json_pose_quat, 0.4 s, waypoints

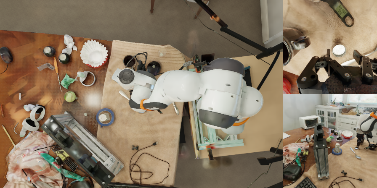R 456 -164 39, 0 0 -100, -15 99 0, 67. Camera 401 -13 1252, 0 -8 -100, -100 9 -1
{"arm": {"position": [0.456, -0.164, 0.039], "rotation": [0.001, 0.077, -0.997, -0.001], "gripper": 0.067}}

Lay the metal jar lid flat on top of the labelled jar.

{"arm": {"position": [0.460, -0.164, 0.017], "rotation": [0.000, 0.080, -0.997, -0.003]}}
